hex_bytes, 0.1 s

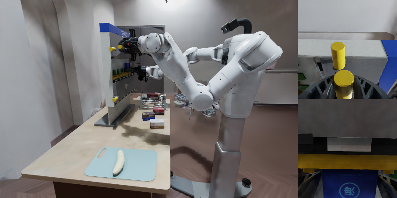R -173 91 1252, -98 -8 17, -17 0 -99, 66. L -147 -50 851, -77 0 64, 0 -100 0, 20. Camera 447, 0 27 96, 100 0 0

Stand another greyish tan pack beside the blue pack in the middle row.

7F781379B7F88057FD40D800800800800800800D0E
